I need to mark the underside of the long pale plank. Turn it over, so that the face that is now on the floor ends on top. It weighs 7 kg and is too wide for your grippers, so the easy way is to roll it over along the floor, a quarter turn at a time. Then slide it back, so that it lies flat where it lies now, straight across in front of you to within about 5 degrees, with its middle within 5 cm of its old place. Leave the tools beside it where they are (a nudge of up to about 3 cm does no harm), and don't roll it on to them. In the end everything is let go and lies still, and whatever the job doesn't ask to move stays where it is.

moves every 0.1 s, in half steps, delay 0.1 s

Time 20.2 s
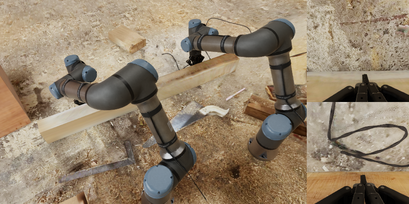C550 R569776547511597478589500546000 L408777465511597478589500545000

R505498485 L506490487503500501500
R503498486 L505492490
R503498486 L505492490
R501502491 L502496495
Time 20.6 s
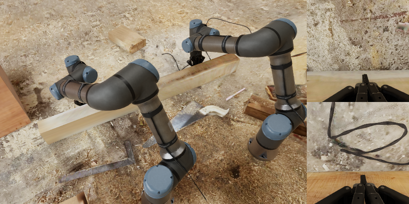C550 R570775546510597479589500545000 L409776464511597479589500545000

R499504496 L499498498
R496508500497500497500 L497502503497500499500
R494510502 L496504506
R493516509494500496500 L493510511495500498500
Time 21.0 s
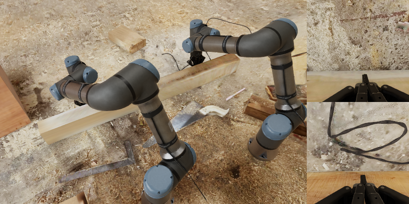C550 R570775545511597478589500545000 L409776464511597479589500545000

R488520515494500496500 L490516519493500498500
R490516514 L492512518
R492512512 L495508515
R494508507 L497504510
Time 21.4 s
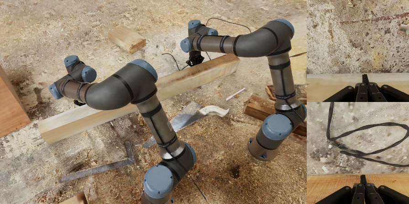C550 R569777547512596476589500545000 L408778466512596476589500545000

R497506503 L500502504
R499504503
hold
hold
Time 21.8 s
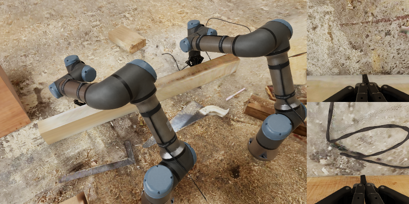C550 R569778547513596476589500545000 L408778466512596475589500545000

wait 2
R498514501497500499500 L499512503499500498500
R497528503495500498500 L497528503497500497500
R497528503 L497528503
R499522503 L499522503
R498514501 L499514503
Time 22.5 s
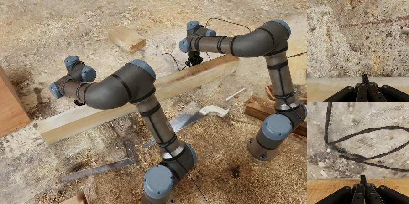C550 R568781548513596474589500545000 L407781467513596475589500545000

R500506500 L500508500
L500504500
hold
hold
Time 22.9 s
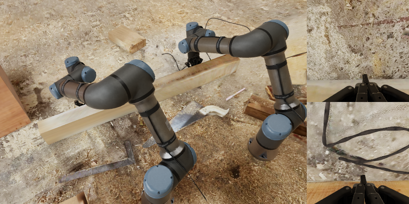C550 R568782548514595474589500545000 L408782467513596474589500545000

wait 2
R502494495 L501498497
R504492492 L504494492
R505492490 L505494490
R505492490 L505492490
R505494490 L505490490
R503494490 L503490490
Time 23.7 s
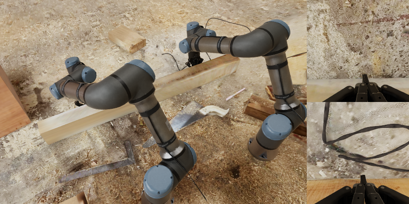C550 R569781547514596474589500545000 L408781466514596474589500545000

R503496490 L503490490
R503496490 L503490490
R503496490 L501492491
R501496491 L501492491
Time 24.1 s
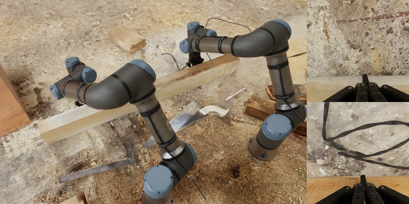C550 R570780546514596474589500545000 L409781465514596474589500545000

R501494491 L501492491
R501494491 L501492491
R503494490 L503492490
R504496488 L503492490
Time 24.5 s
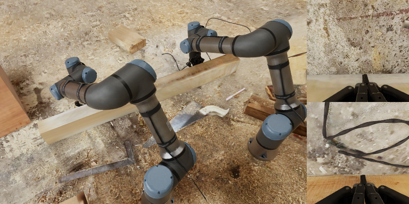C550 R570779545513596474589500545000 L409780464514596474589500545000

R504496488 L502492489
R505496485 L504490488
R505496485 L503490486
R505496485500500500500 L503492486
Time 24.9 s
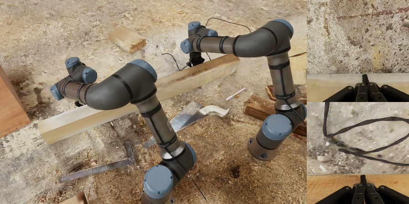C550 R570779544513596474589500545000 L410780463513596474589500545000

R505496485 L503492486
R505496485 L505492485501500502500
R505498485 L505492485
R505498485500500500500 L505492485
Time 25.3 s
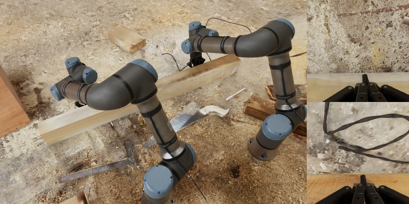C550 R571778543513596475589500545000 L410779462513596475589500545000

R507498485 L505492485
R506498483 L505494485503500501500
R506498483500500500500 L505494485
R506498483 L506494487
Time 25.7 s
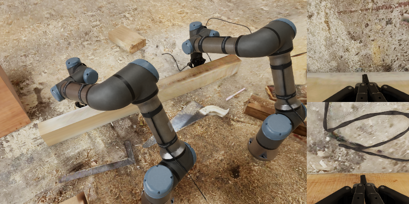C550 R571778542512596475589500545000 L410778461512596475589500545000

R506498483 L506494487
R507498485500500500500 L505494485
R507498485 L505494485
R505498485503500501500 L505494485
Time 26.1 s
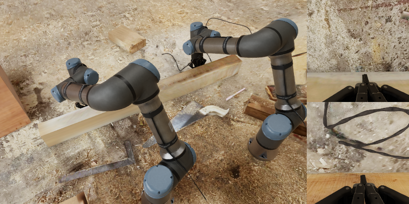C550 R572777541512596476589500545000 L411778460512596476589500545000

R505498485 L505494485500500500500
R505496485 L505494485
R507496485 L505494485503500501500
R507496485 L505494485
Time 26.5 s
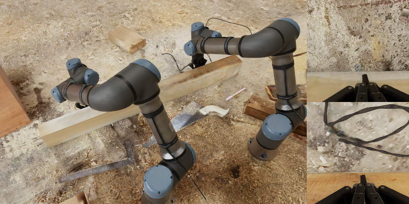C550 R573777540511597477589500545000 L412777459512596476589500545000

R507498485 L505494485
R507498485 L505492485
R505498485 L505492485
R505498483 L505494485
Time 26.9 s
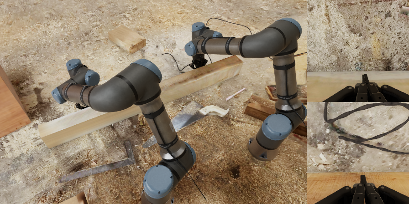C550 R573776539511597477589500545000 L412777458511597477589500545000

R505498483500500500500 L506494487
R506498483 L506494487501500502500
R506498483 L506494487
R507498485502500499500 L505494485
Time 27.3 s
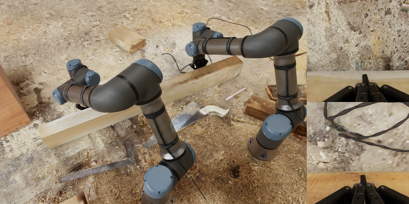C550 R574776537511597478589500545000 L413776457511597478589500545000

R505498485 L505492485502500499500
R505498485 L505492485
R505498485 L504494488
R506498487 L504494488
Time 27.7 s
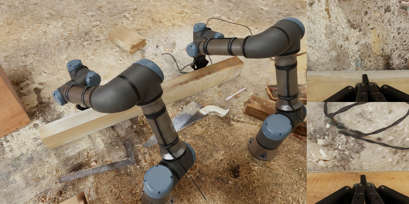C550 R574775536511597479589500545000 L413776456511597478589500545000

R504502492 L502498493
R500506496 L499502498
R498508501 L498504501498500501500
R497510503496500500500 L497508503
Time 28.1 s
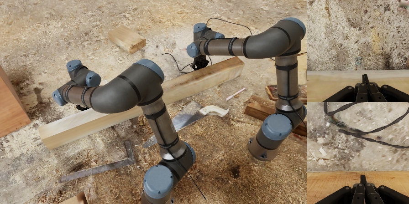C550 R575775536511597479589500545000 L413776456511597479589500545000

R493514509495500498500 L495510510495500498500
R488516515493500498500 L494512517495500498500
R476492509 L508488527
R462468501498500501500 L522466530500500500500
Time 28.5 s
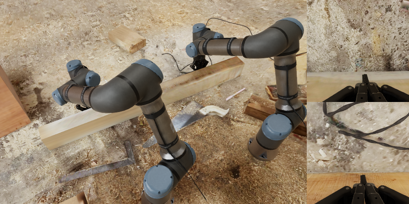C550 R574776537512597477589500545000 L413777457512597477589500545000

R442432487503500501500 L544430539
R423404477 L562404547505502502500
R409382472508500504500 L574378556508502504500
R401370468508500504500 L584366559508500505500
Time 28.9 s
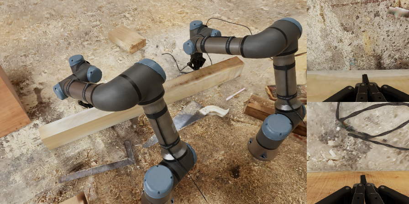C550 R567768535511597478589500545000 L418769462512597477589500545000

R428382437514500508500 L590378520514500508500
R457396407519500510500 L599394478519500510500
R480428418516500509500 L577426467516500509500
R494456436513500506500 L554454467513500506500
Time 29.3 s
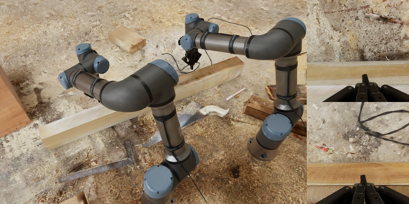C550 R558754528508598483589500545000 L429755463508598483589500545000

R499478462508500504500 L533476479508500504500
R499490481 L517488489
R498496490 L509494495
R498500494 L504496499
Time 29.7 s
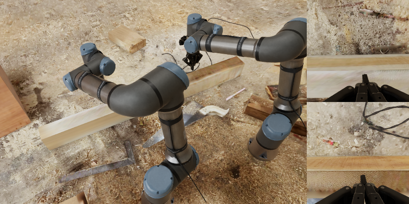C550 R558751523507599486589500545000 L433752461507599486589500545000

R499500498
hold
hold
hold
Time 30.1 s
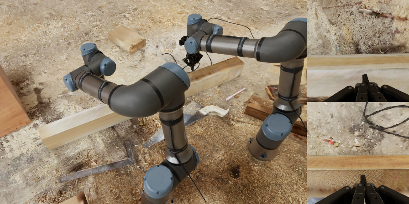C550 R558751523507599487589500545000 L433752461507599486589500545000

hold
R522500456508500504500 L522500456508500504500
R544500411515500507500 L544498411516500509500
R564500374519500510500 L562500373521500509500
R575502351521500509500 L572500348521500511500
R569508368505500502500 L565510365505500502500
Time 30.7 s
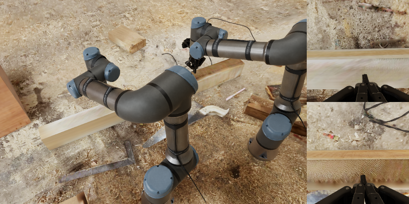C550 R563751512504600492589500545000 L438751450504600492590500544000

R556516392489500493500 L555518388489500493500
R538516429485500493500 L537518427485500493500
R524512455485500493500 L521514454485500493500
R512508474490500495500 L512508474490500495500
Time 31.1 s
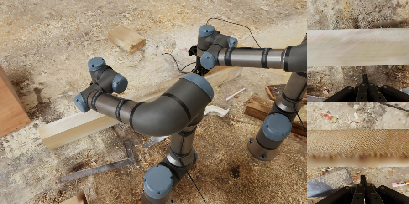C550 R569752501505599491589500545000 L444752439505599491590500544000

R506504487 L506504487495498498500
R504502492 L504502492
R501502497 L500502496
hold
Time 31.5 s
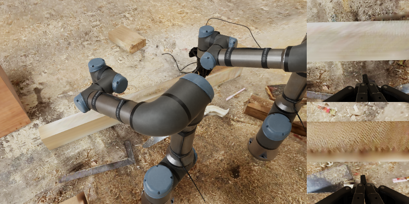C550 R571753499507599487589500545000 L445753437506599488590500545000

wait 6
R502516499 L500516500
R501532497 L500532500
R502562495 L501562497
R505588492 L503586497
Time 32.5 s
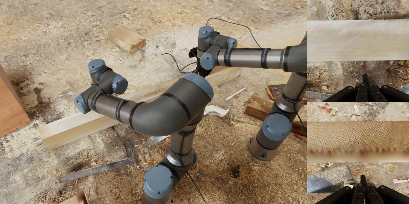C550 R570755499506599487589500545000 L445756436506599488589500545000

R501594497 L501592502
R499592503 L496590508
R495564510 L494562513
R493536515 L492534520
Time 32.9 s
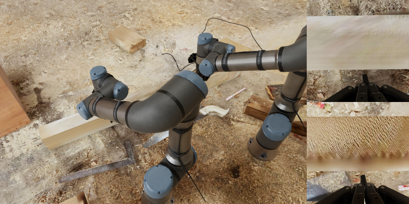C550 R570766499506599487589500545000 L445766436506599488589500545000

R492510520 L491510522
R492494520 L492492524
R489482521 L488480526500502500500
R491478521 L489476523497502499500
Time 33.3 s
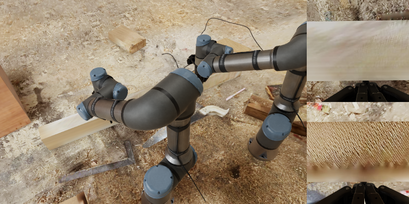C550 R569767501506599487589500545000 L444767439506599488589500545000

R491474521492500495500 L490472525490502495500
R489472523484500491500 L490470525484502491500
R488468526474500488500 L489466528474500488500
R484462532469500486500 L485462533469500486500
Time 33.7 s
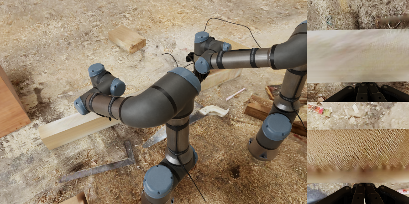C550 R568764504509598483589500545000 L442764441509598483590500545000

R482460537464500483500 L482460539464500483500
R479458540461500480500 L481458541461500480500
R476458550467500485500 L476458551467500485500
R470460558474502488500 L471458560474500488500
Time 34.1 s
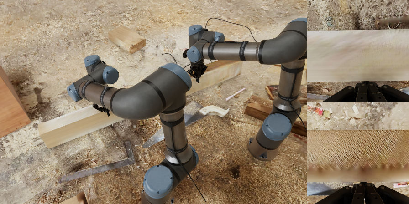C550 R566759508516594469589500545000 L440760446516594468589500545000

R467462567485502493500 L468462569485502493500
R465466573492500495500 L464464575492502495500
R463470578 L463470580
R461476580 L462474582
